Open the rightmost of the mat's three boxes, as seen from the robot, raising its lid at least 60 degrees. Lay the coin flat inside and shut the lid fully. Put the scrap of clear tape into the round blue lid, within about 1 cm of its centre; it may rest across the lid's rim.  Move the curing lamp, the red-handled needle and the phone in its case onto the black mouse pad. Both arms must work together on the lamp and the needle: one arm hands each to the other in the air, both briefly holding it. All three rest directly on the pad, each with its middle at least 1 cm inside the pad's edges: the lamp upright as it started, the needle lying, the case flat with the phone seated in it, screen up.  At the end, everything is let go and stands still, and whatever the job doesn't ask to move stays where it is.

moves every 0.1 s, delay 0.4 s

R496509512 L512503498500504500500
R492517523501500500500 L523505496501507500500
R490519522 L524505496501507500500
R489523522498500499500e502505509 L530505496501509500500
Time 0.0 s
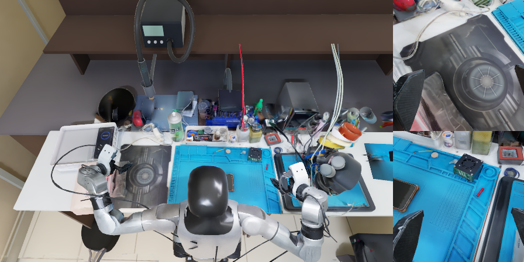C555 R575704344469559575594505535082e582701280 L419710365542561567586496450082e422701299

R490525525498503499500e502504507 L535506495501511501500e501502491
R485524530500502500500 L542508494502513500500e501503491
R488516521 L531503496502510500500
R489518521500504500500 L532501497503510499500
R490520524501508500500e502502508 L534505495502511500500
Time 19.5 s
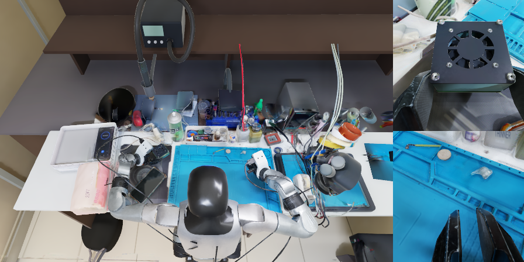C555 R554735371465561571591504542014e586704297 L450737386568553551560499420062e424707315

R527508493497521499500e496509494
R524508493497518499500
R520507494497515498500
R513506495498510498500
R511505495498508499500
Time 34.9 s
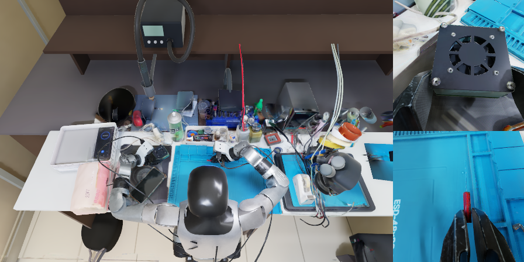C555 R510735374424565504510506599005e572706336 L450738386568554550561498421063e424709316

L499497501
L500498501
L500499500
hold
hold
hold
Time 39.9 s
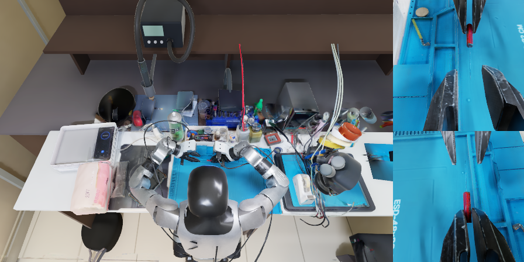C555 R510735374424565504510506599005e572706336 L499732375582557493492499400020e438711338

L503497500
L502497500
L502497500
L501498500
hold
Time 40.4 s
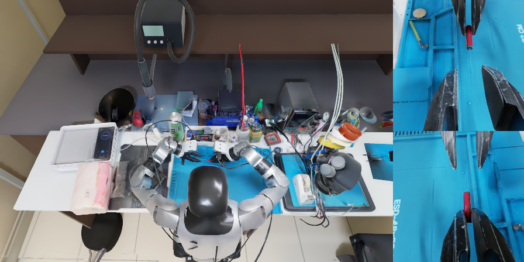C555 R510735374424565504510506599005e572706336 L500733375582557491490499401020e439712339

hold
hold
L508503499
L516506497
L521508496
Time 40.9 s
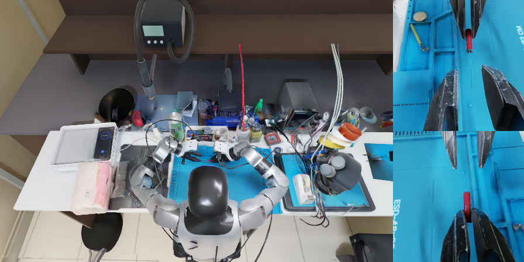C555 R510735374424565504510506599005e572706336 L501732375582557491489500401020e440711340

L521508496
L513505498
L505502500
hold
hold
L500500500500500501481
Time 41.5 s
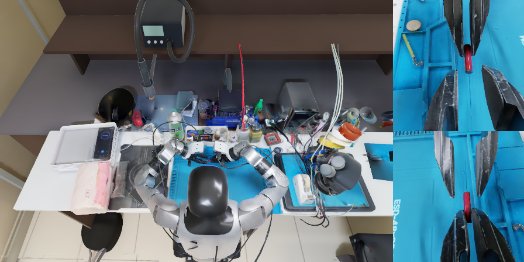C555 R510735374424565504510506599005e572706336 L508734374582556490488499401020e442713341

L501500500500500501481
L500501500500500500494
hold
hold
hold
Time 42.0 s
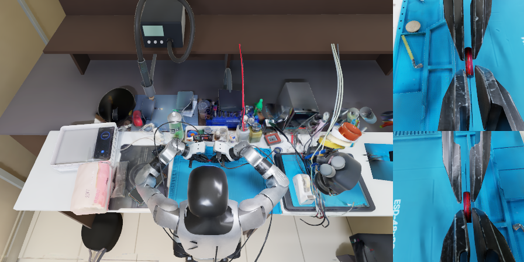C555 R510735374424565504510506599005e572706336 L509734374582557490488499401006e443713342

hold
hold
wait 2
R500500500501500500514
R500500500501500500511
R500500500500500500507
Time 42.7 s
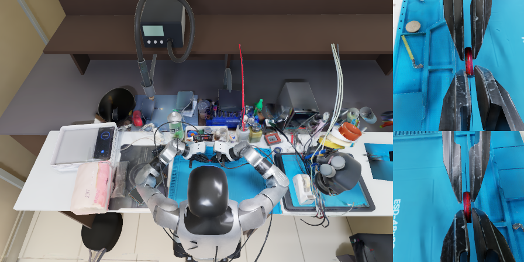C555 R510735374425565504511506599005e572706336 L509734374582557490488500401006e443713342

hold
hold
hold
R515499501500502499500 L486498502500495500496
R530498500 L472496504500490500496
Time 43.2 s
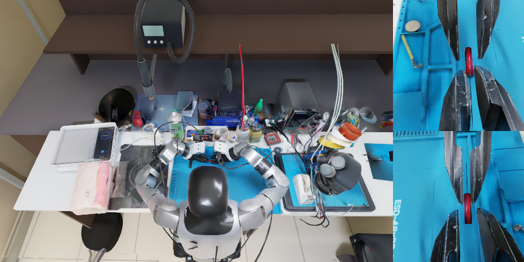C555 R510734374424565504510505599016e572706336 L509735374582557490488500401006e442713341

R527497500 L475495503500491500496
R519497502501505501526 L476491502500491499496
R517499505501510501526 L470492504500488499496
R520500507501513500514 L462492505500486499496
R516498507501513500500 L463491505501486498496
R516499507501513500500 L463490506501487498496
R515500506500513500500 L463489506502487498496
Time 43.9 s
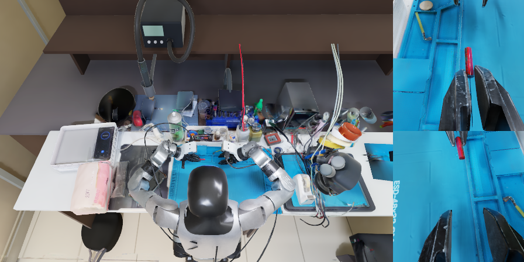C555 R520735375426566509516505599034e576704331 L497734375581558502502499400006e436712335

R516500506500514500500 L462489507502486498496
R516500507500514500500 L461491508502485498496
R516500507501514500500 L462490508502486498496e492496482
R516500507501514500500 L461491509502486499496e494497484
R517500507501514500500 L459492511502485499496
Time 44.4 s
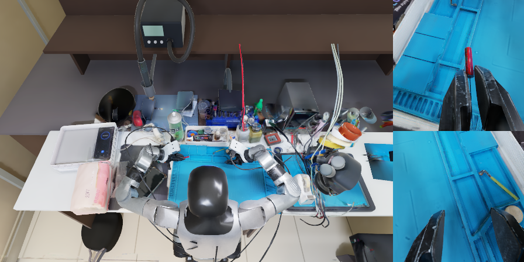C555 R528735378430567525537504593041e580704326 L479733377579559519525498403006e428709325

R516500507500514500500 L459495511502485500496
R517501507500514500500e501506493 L459496511502485500496
R518501506500515500500e501507493 L459497511501485500496
R518500507501514500500 L460497511501485500496
R517499507501514500500 L459501510501485500496
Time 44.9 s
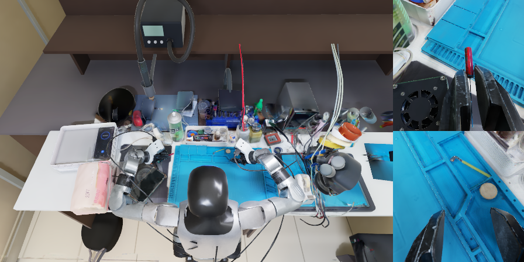C555 R536736382438568540556503583041e582704322 L462731380573557537546498411006e424707317

R515501506501513500500 L461503510501486500496
R514502505500512500500 L464504509501487501496
R510501504500509500500 L472504506500490501496
R509501503500508500500 L481507505500494501496
R510502503500507500500 L487510505500497501496
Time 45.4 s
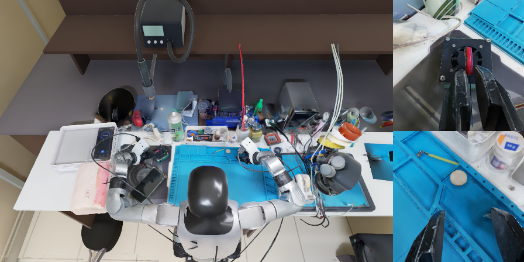C555 R544737385449568553573502568041e582706319 L445732384563557552564499424006e423706314

R509501502500506500500 L490512504
R507501502500506500500 L491511502
R505502501499505500500 L492510501500499501496
R504502501499504500500 L494508501
R504501501499503500500 L495506501
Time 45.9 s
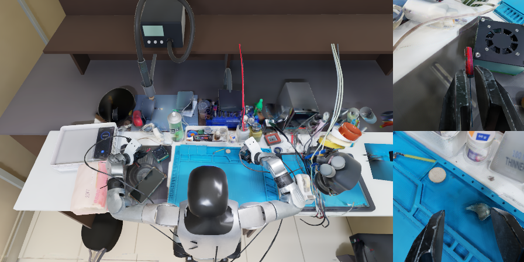C555 R549738387457568560582501558041e582707318 L435735387557557559573499431006e424707315

R504500501500503500500 L495506501
R504500501500503500500 L495506501
R503500501 L495505501499499501496
R502502500 L496503500
R501502499 L498501499
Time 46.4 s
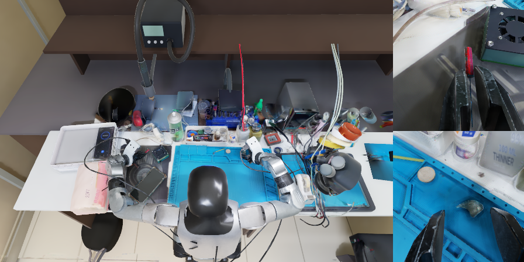C555 R551738388462568562585500552041e582708318 L433739388557556560573499432006e425710317

hold
hold
hold
hold
hold
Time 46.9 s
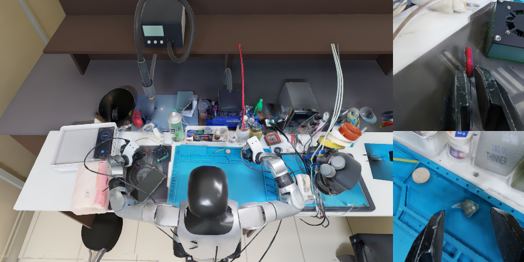C555 R552738388463568563586500550041e582708318 L432740389556557560574499432006e425711318

hold
R497508504500498501500 L499509500
R494517509499496501500 L499518500
R497521508499497500500 L499516500
R500519505 L499508500
R501511502 L499504500500500501514
R501507501 L499503500500500501512
R501503500 L499503500500500501508
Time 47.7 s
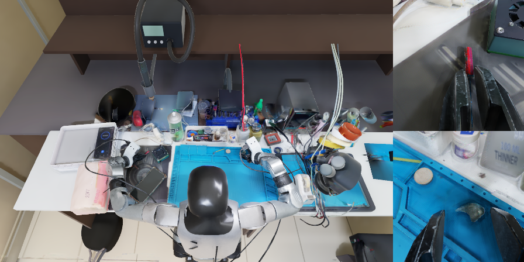C555 R550741389459567562585503553041e581710319 L432744389556557560574498432006e426712318

R501503499 L499503500
R501502500 L499503500
L500503500
L502488497
L505474494
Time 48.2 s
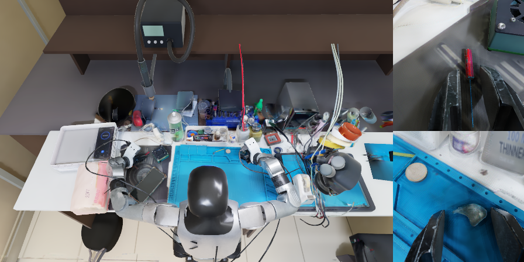C555 R550744390459567562585502553041e580711320 L432744389557557560573499432016e426712318

L507473494
R501501499499500499482 L519469495503503499514
R500501499499500499482 L526471491503505500514
R500501499499500500490 L530470489504507501507
R500501499500500500492 L537477496506510503500
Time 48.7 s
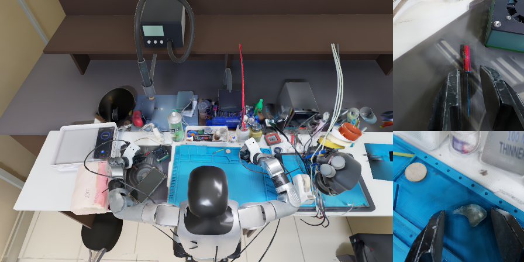C555 R550745391459567562585502553041e580711320 L432742387554560559574499433016e425710316

R499501499500500500492 L541487502507513505500
R499501499500500500492 L535493503505512505500
L534500502504513507500
L537503501504514508500
L533503501504512507500
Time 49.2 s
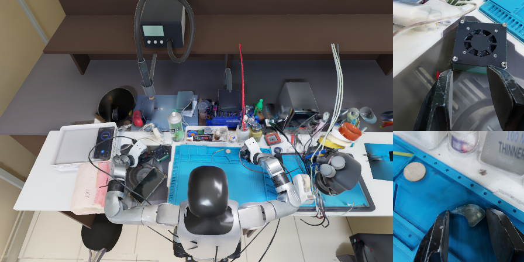C555 R551745391460568562585501553032e580711320 L443733384557560557568504427029e423704311

R505490498500503499490 L532504500503512507500
R510480497501506498490 L535504501504513508500
R510477498502507498490 L532503501504512507500
R513480501506510496490 L532505500503512508500
R519487499507513494490 L535504501504513508500
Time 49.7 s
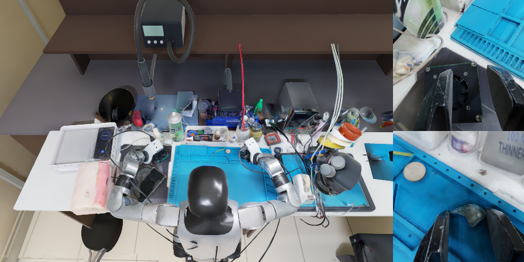C555 R551745390461568562585501553032e580711320 L459734385561562549552515416029e424706317

R518489500506512495490 L531503501503512507500
R519488501507513495490 L531504501503512508500
R522489500507515494490 L534504501504513508500
R518491499507513495490 L531503501504512507500
R519489500507513494490 L530504501504512508500
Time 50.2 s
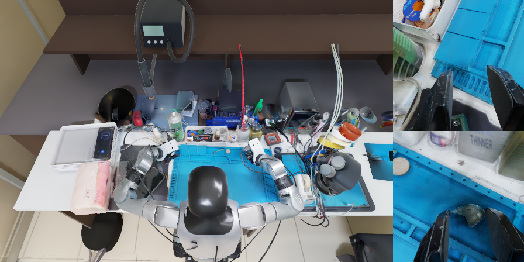C555 R557741388475570567591494540032e582710317 L474735387563566541534524409029e428709325

R522490500507515494490 L535503502504513509500
R519491499506513495490e496511497 L530502502504511507500
R521491498507515494490e495513497 L528504502503511507500
R527491498507518492490 L530503503504512508500
R534492499507520490490 L523499502504509505500
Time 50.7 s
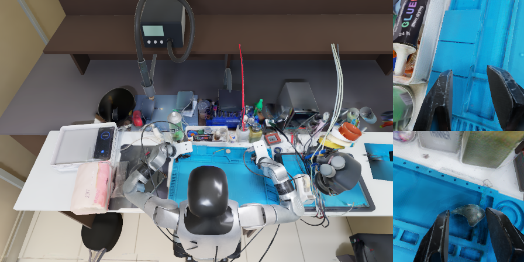C555 R566739386496566575596483520032e582713313 L489738388562571533514532406029e434710334

R532493501506518491490 L509499501502504503500
R526494501504513493490 L502496501
R524494505503510494490 L502495501
R520495507502508496490 L503493501
R517495508502507496490 L504493501
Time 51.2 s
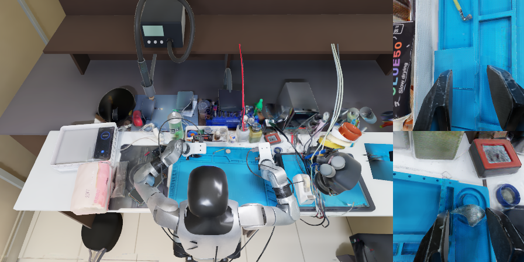C555 R577738385521560577596472495032e580718312 L501740388559576527497536407029e442710342

R514496507501505497490 L503494501
R511496507501504497490 L502496501
R510496506501503497490 L501497500
R509496506502503497490 L501498500
R509495506502503498490
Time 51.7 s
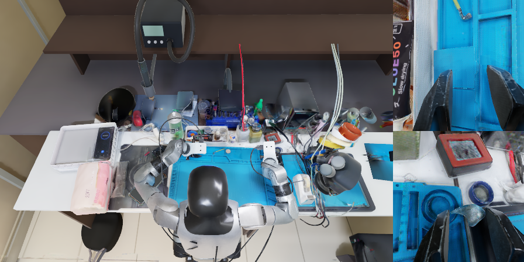C555 R585738386535558574592466483032e579718313 L501740388558577527496536407029e443710342

R508494506502503498490
R506495505502502498490
R504495504
R503494504
R502494504
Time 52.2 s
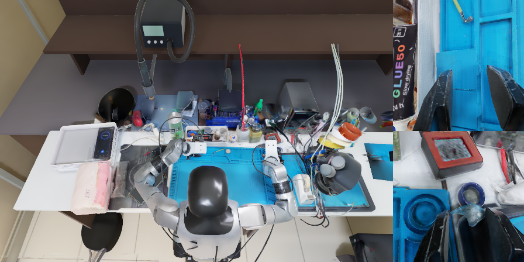C555 R589739387540558572591463479032e579718315 L501739389559576527495537407029e443710343

R502494504
R501494504
R501494503
R501495502
R501497502
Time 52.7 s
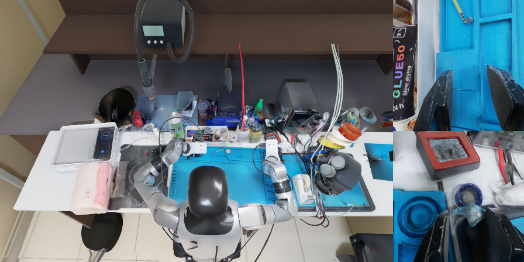C555 R590739388541557571590463478032e579717315 L501739388559576527495537407029e443710343

R501497501
hold
hold
hold
hold
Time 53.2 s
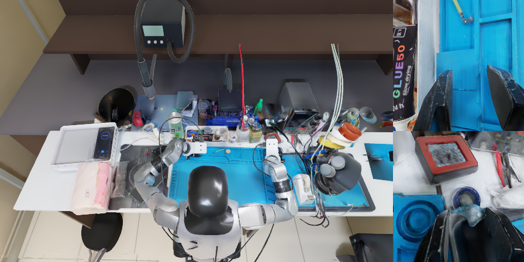C555 R590738389542556572590462477032e579717316 L501739388559576527495537407029e443710343

R503502504 L500505502
R507505508 L499509503
R510507511 L499512503
R511508511 L498514501
R507505507 L499510501
R504503503 L499507501
R501501501500499500514 L499505504
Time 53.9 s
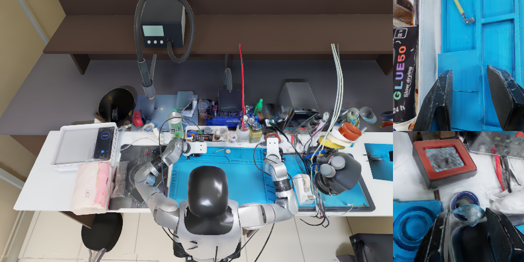C555 R591738390541555572590463477032e579717316 L501740389559576527495537407029e443710343

R501500501500499500508 L499504507
L499500506
L499497506
R489494492500499501500 L498493505
R478487484500497502500 L498490505503498500500
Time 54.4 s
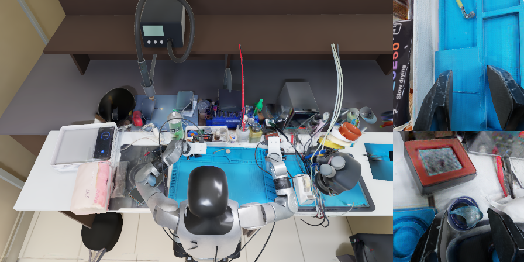C555 R593740393541556572590463477039e579716318 L501742390560576526495536407029e443711343

R478487484500497503500 L499491504
R473491485501492506500 L499493503
R467495485501488510500 L498495501
R471496488501489509500 L498496501
R468496495500487508488 L498499498
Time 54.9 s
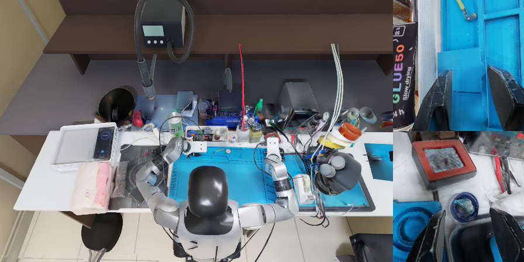C555 R590737390540556573590463479040e579716316 L501741390559577525494536407030e444710344

R462499498498484509488 L499502494
R470501499498488507493 L499502494
R469501502498487506500 L499503496
R464502505497485507500 L499503499
R468504503496487506500 L499503499
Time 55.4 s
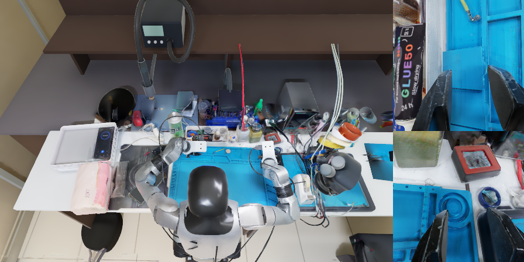C555 R578735385523558578596472493032e580717313 L501739390559576528495538408030e443710343

R467507503496489506500 L498503500
R463509503495490507500e496499513 L499502500
R458508505495490508500e494500517
R458509504495495508500
R459509504495499508500
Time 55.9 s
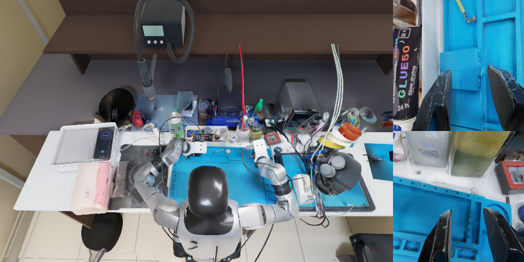C555 R565734387503561579597480512028e579717316 L501739389559576529495539408030e443710343

R463510503495500508500
R472509501495501506500
R477507501496502505500
R479505501497502504500
R481505501497502504500
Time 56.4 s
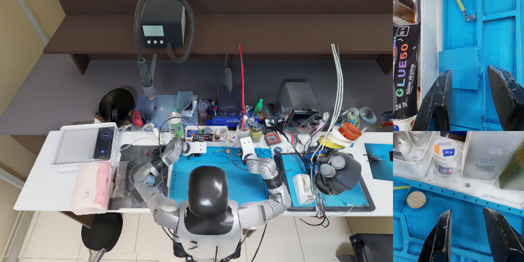C555 R548736390490563577598491520028e574719324 L501739389559576528496538408030e443710343

R484504500498502503500
R486503500498501503500
R487502500498500503500
R488502500498500503500
R487502500
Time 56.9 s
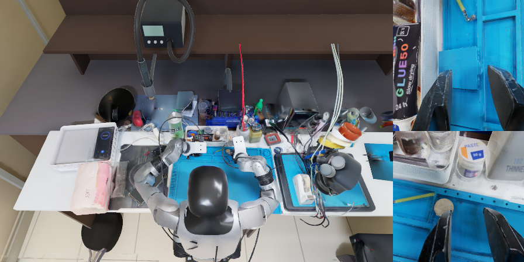C555 R539738391490566575599497516028e568722328 L501739390559576528496538408030e443710343

R487502500499500502500
R489501499
R492501499
R494500499
R493500498
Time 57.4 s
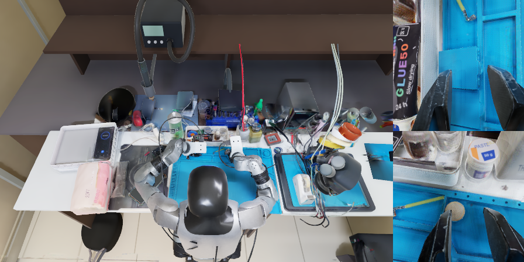C555 R536739392491566574599499513028e566723330 L501739390559576528496538408030e443710343

R493500498
R493500498
R495500499
R497500500
R498500500
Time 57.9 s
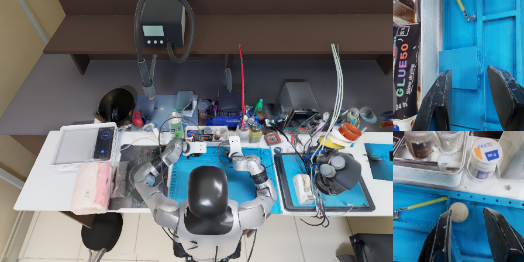C555 R535739392492567574599499512028e565723331 L501739390559576528496538408030e443710343

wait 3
R499501500500492501500 L500504499504500500500
R499502500501485501500 L500508499509500500500
R503502501502481500500 L501507500512501500500
R504503501503481500500 L501502503514501500500
R504503501503480500500 L501498507511501500500
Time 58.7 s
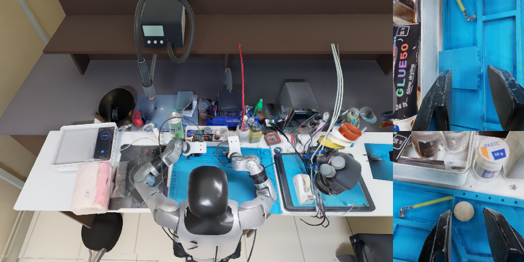C555 R533739391488567573599501515028e565723331 L501740389559576529496538408030e443710342

R503503502503480499500 L501497508507500500500
R502503502502480499500 L500495507504500500500
R503505502502481500500 L499490507504499500500
R503503503503481500500 L499484509505499500500
R503502503503480500500 L499478512506499500500
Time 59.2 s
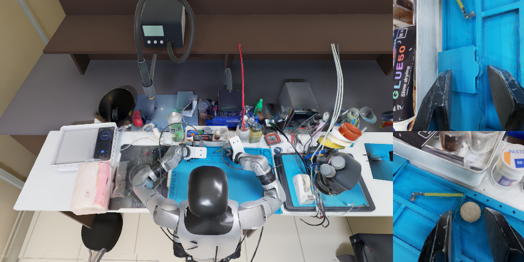C555 R532739391464564568590503544028e572719328 L501742390560570538495551414030e441713340

R504502503503480500500 L500474516507499499500
R505502503504480500500 L499477516505499500500
R506501503503488500500 L499481517505499500500
R506500503502496499500 L500483518506499500500
R506499503 L500487518506499500500
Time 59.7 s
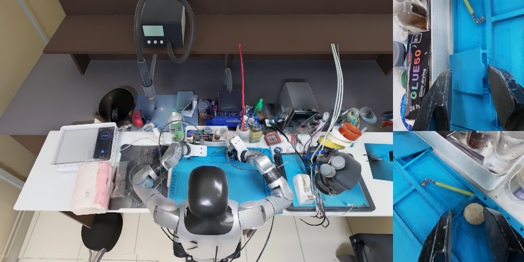C555 R531741391443562554571504571028e576713326 L502738392560569541495554416030e441712341

R506498503 L500489517505500500500
R506497503 L492488501499499499500
R506497503 L484485486494497498500
R504497503 L482486481490493495500
R503498503 L485493484487491492500
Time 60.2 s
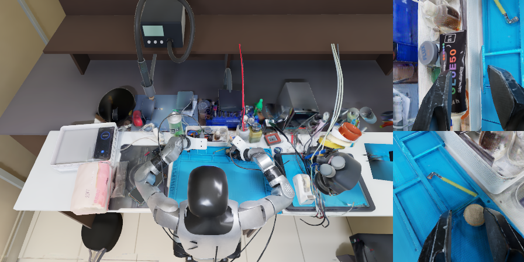C555 R531742391435560546560503580028e577711327 L502731399560566546496559420030e443709343

R502499502 L485498488486489491500
L484498489485488491500
L483498489485487492500
L483499490485487492500
L483500490485488492500
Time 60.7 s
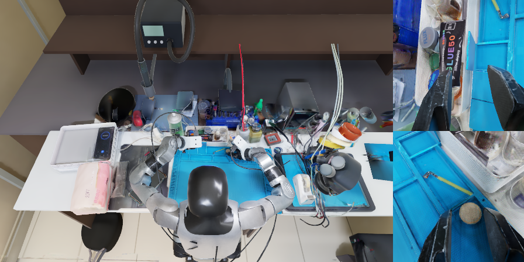C555 R533742392436560547561502580028e577711327 L495728395560568543506550414030e439707341

L483499490486488491500
L489499493491492494500
L491498494492493495470e498505497
L490499495492492495470
L488500494491492495485
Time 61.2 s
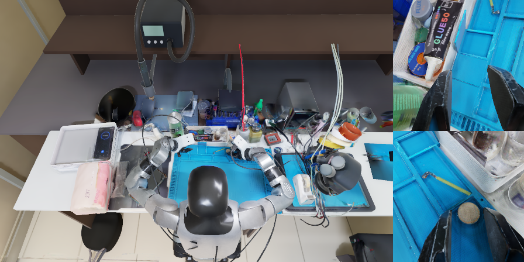C555 R533741392436560548561502579028e577711327 L488728390561569539528527408030e436708337

L491499497494494497500
L494499496495496498500
L493500496495496498500
L492501496494495497500
L492501496494495497500
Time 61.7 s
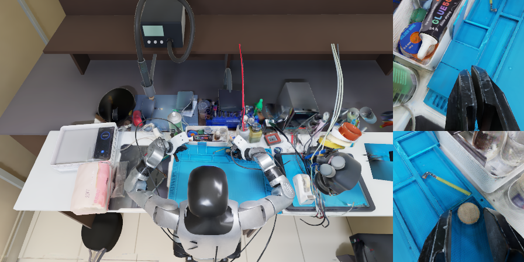C555 R533741392436560548561502579028e577711327 L484728388562569537540512409000e435709335

L492501496494495497500
L493501497495496498500
L495501498497497499500
L497501499
L498501500
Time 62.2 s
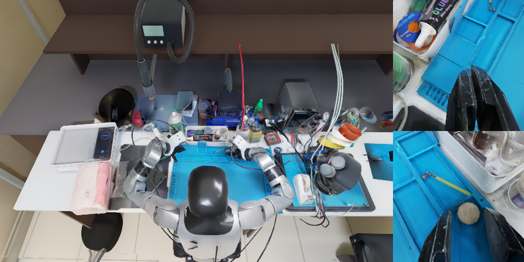C555 R533741392436560548561502579028e577711327 L482728386563569536546504411000e434709335

hold
hold
R500503500
R501506501
R501509501
